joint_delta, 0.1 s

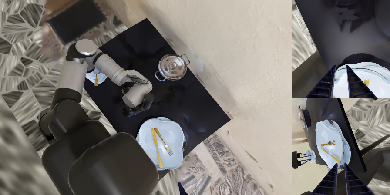R joints 33 -36 -28 -120 -98 81 -80, 172 -269 130, 36 66 -65, -31 -58 -76, 18. L joints -57 61 -62 -127 81 87 -64, 205 152 120, -20 0 -98, 95 -24 -20, 27. Camera 164 -13 1098, 15 19 -97, 78 -62 0

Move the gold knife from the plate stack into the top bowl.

R500500500500500500500501 L483439490530496504490499
